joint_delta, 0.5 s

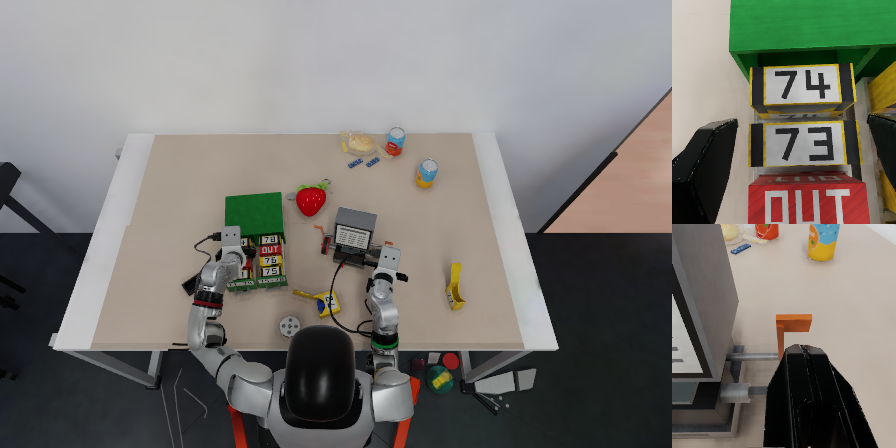R joints -34 -2 -5 -26 15 68 -26, 392 -156 123, 93 -18 -33, -20 -98 0, 0. L joints -50 54 -11 15 -80 65 34, 396 267 80, 67 13 -73, 16 -99 -2, 73. Camera -108 -15 1107, 51 1 -86, 5 -100 2

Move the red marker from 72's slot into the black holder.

R500500500500500500500501 L624525593334415481593501
